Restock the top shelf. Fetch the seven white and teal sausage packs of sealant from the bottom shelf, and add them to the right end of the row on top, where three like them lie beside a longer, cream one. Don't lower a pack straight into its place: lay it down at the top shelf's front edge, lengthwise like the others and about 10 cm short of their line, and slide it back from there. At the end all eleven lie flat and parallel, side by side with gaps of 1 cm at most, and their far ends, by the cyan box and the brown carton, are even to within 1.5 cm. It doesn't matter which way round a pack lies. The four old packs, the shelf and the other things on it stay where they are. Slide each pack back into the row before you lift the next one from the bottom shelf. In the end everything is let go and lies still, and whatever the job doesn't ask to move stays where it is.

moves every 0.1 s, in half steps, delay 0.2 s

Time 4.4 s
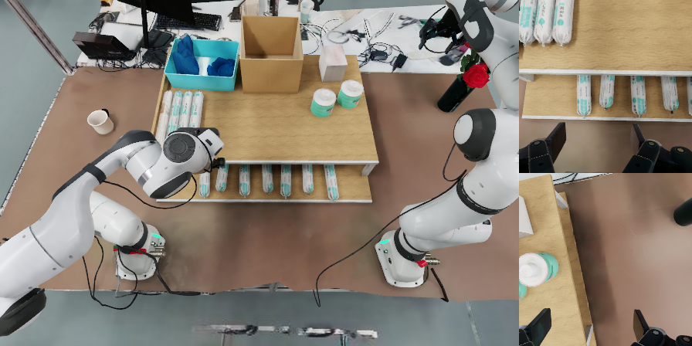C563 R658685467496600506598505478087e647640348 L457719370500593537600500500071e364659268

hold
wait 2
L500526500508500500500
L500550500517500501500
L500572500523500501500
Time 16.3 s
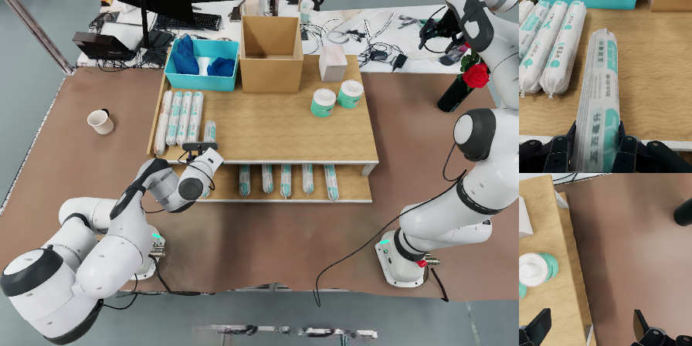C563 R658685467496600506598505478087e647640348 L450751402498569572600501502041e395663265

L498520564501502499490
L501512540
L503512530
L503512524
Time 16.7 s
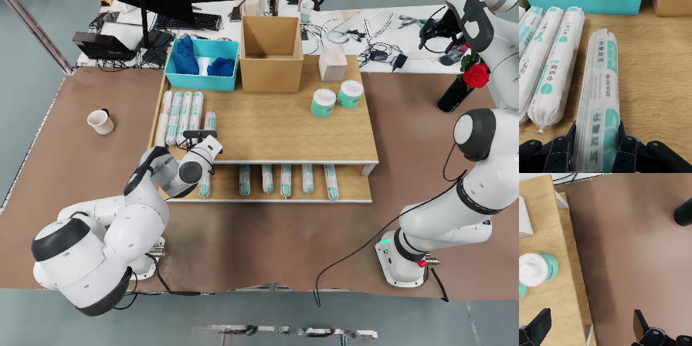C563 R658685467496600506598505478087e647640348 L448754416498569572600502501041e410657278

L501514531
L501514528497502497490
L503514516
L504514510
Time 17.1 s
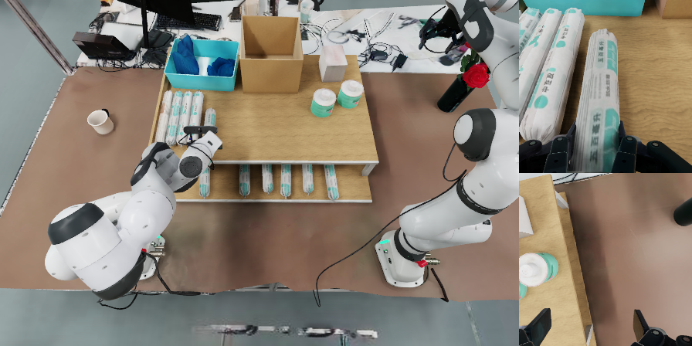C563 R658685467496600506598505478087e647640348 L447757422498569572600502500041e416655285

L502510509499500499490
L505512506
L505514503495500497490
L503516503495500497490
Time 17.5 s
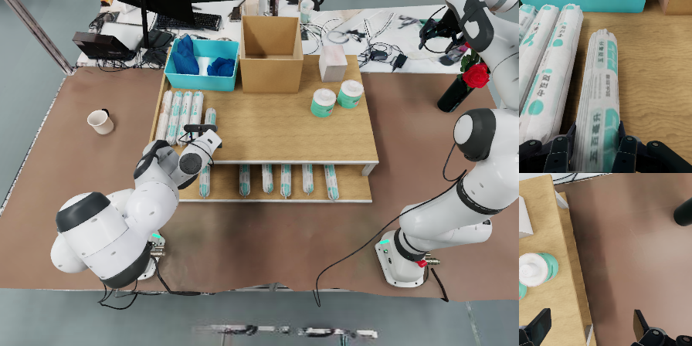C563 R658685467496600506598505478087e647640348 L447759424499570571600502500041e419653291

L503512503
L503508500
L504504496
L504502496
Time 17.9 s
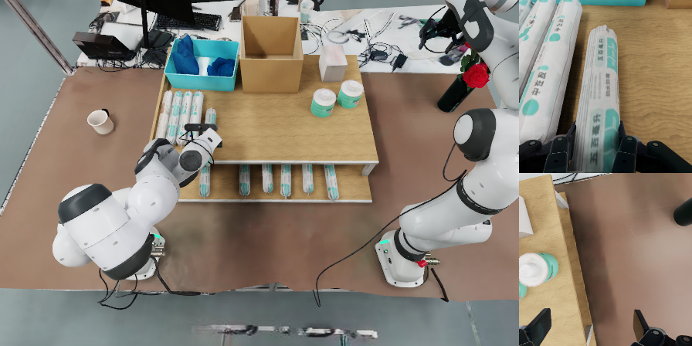C563 R658685467496600506598505478087e647640348 L446762425499572569600502500041e420652294

L504502496
L504500496
L504500496
L503500497
hold
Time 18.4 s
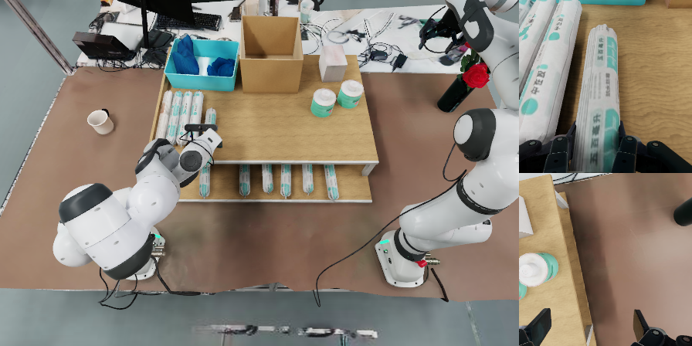C563 R658685467496600506598505478087e647640348 L447762425499572569600501500041e420652295

hold
hold
hold
L502500517489500499490
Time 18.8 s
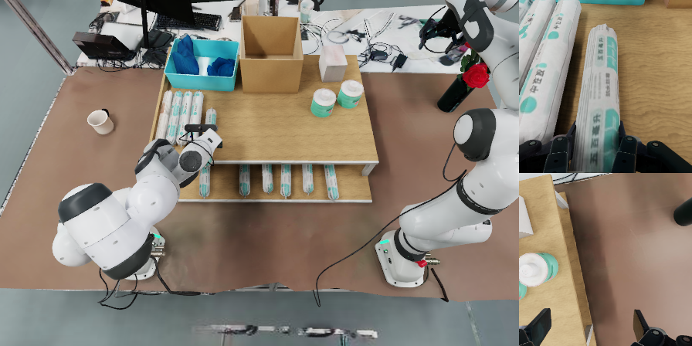C563 R658685467496600506598505478087e647640348 L447762425500572569600501500041e419651296

L501500534477500499490
L499502559466500501490
L497500572463500501490
L501502564472500501490
L503500554482502500490
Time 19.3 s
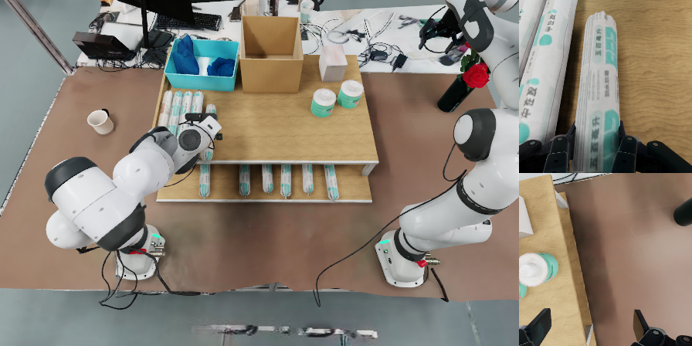C563 R658685467496600506598505478087e647640348 L446762432500583556600500500041e414644310

L500504545489500502490
L499502544489500502490
L501500540490500501490
L500500530492500500490
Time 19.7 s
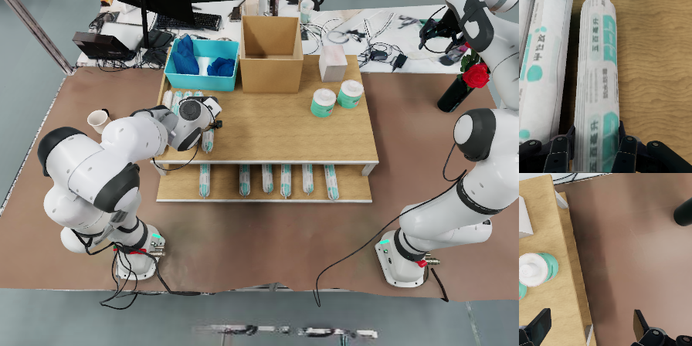C563 R658685467496600506598505478087e647640348 L446763443500590544600500500041e409640326

L502502511497500500514
L504502504499500501512
L505494509501500516512
L502490517500500533505
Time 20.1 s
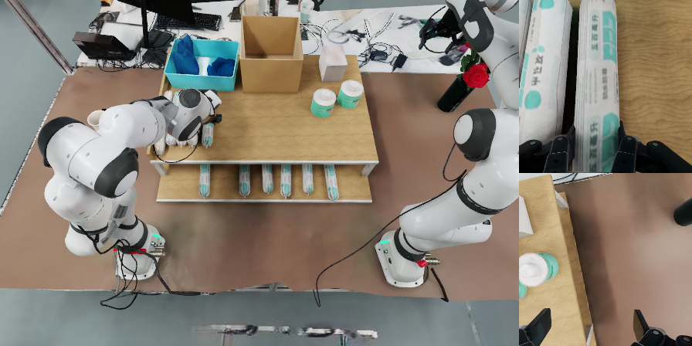C563 R658685467496600506598505478087e647640348 L445763448500591541600500500044e408640333

L506486519500498545500
L507488517500498543500
L498488518499498538500
L495488518498498534500
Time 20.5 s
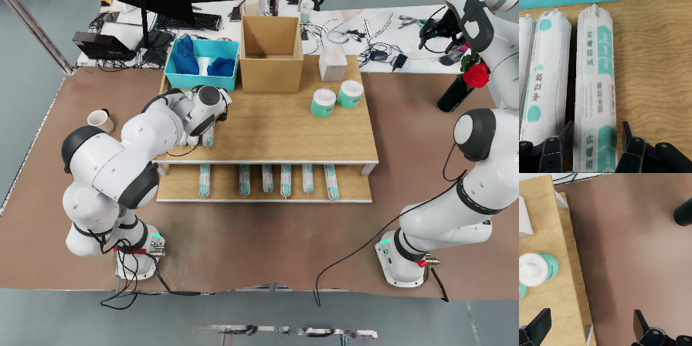C563 R658685467496600506598505478087e647640348 L446760451480589541598522499052e420646329

L488494511500498527500
L484500503500498518500
L477504499499498511500
L485500498498498507500
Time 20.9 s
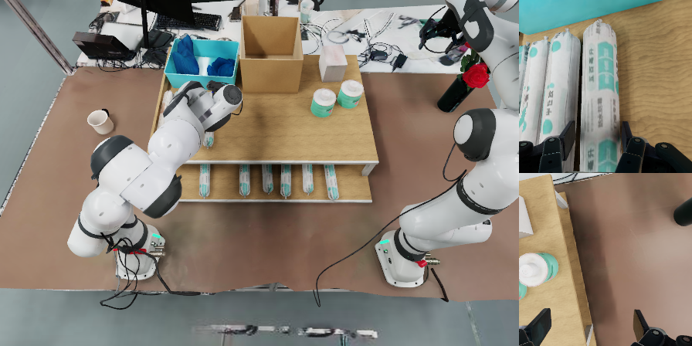C563 R658685467496600506598505478087e647640348 L445758455462583541591542499052e430653327

L482500498500498508500
L480502499501498510500
L475502499499498511500
L479502497500498508500
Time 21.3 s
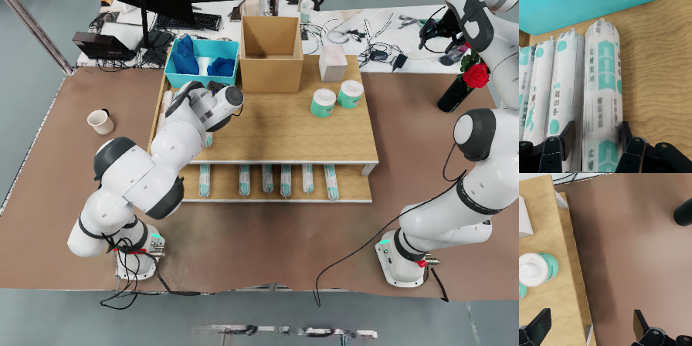C563 R658685467496600506598505478087e647640348 L443757455459581541589546499052e432654326

L485502498
L489504497
L492504497
L492504497
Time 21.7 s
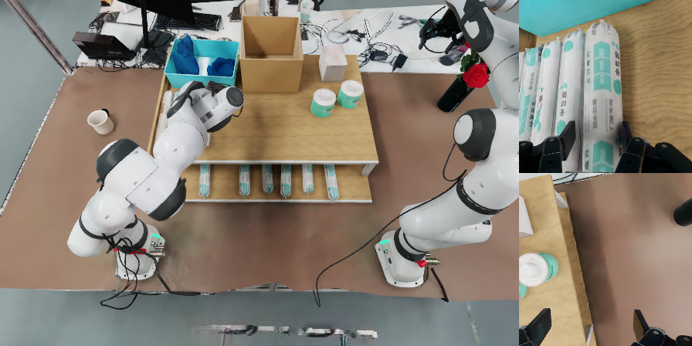C563 R658685467496600506598505478087e647640348 L441757455456580541587549499052e433655326

L492504497
L492504497
L495504497
hold
hold
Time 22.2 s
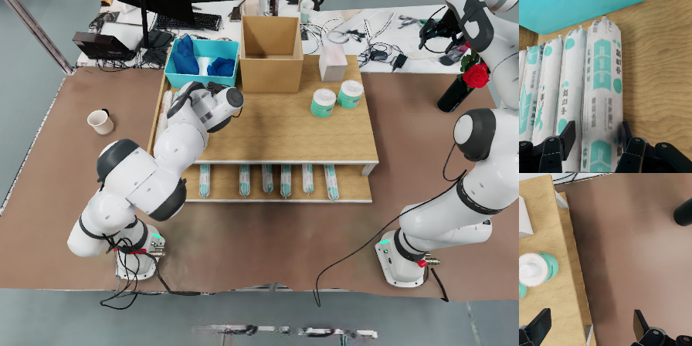C563 R658685467496600506598505478087e647640348 L440758454455579541587550500052e433655326

hold
L516472497500500497500
L529446493500500492500
L537430475499500487500
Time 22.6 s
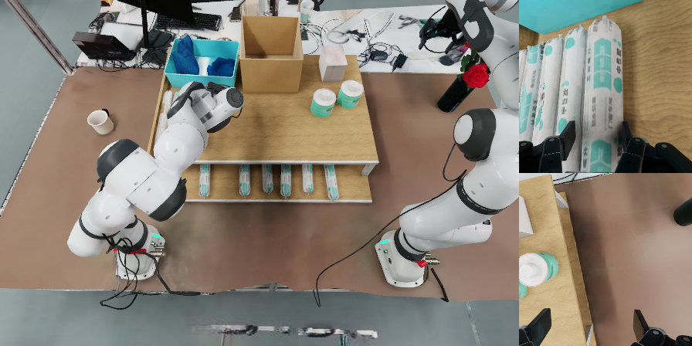C563 R658685467496600506598505478087e647640348 L440757454455579541587550500052e432654325

L532440458501498486500
L516472440503496489519
L507494430506494492519
L499508426506494492515
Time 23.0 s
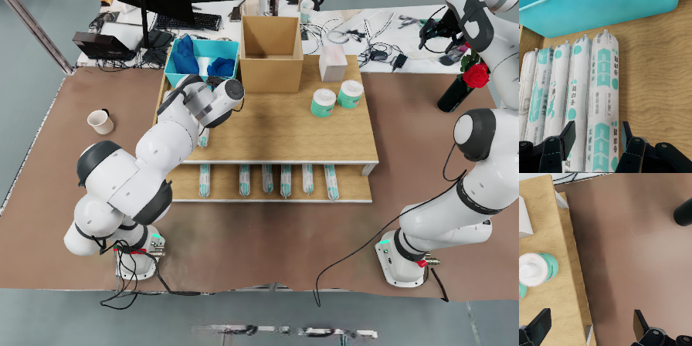C563 R658685467496600506598505478087e647640348 L446746449461582541590543502054e425649320

L500502431506496489506
L501500429506496489500
L500502428508494491500
L501502429508494491500
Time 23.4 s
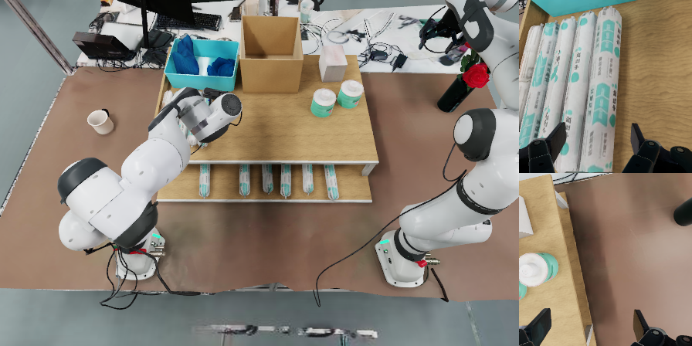C563 R658685467496600506598505478087e647640348 L447746434463583543593537507071e420648307

L503502428508494491500
L501502429508494491500
L498502429508494491500
L500502428506494492500
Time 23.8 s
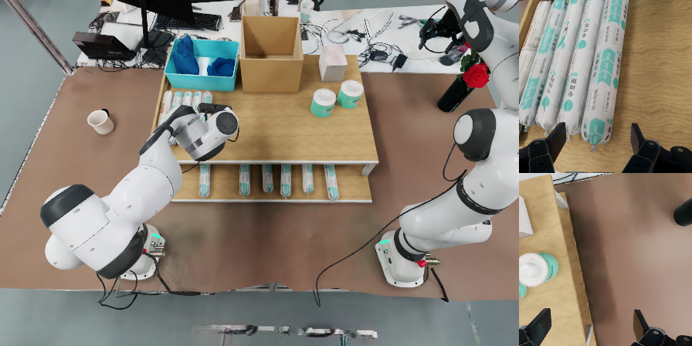C563 R658685467496600506598505478087e647640348 L447746420466582545594531514071e414650292

L500502428506494492500
L500502428506494492500
L500502428508494491500
L500502428508494491500
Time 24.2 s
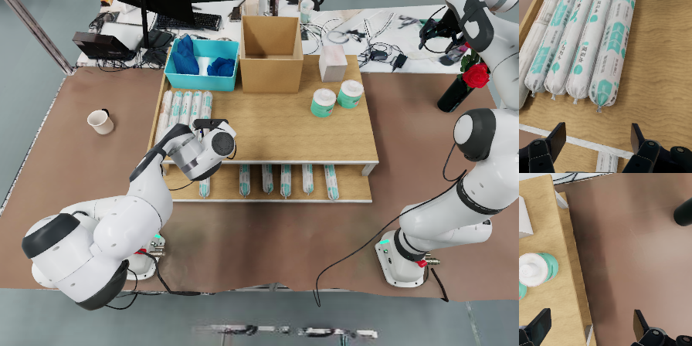C563 R658685467496600506598505478087e647640348 L446747405468582548595525520071e406655277

L500502428507494493500
L500502428507494493500
L503502428507492493500
L500506428507492493500
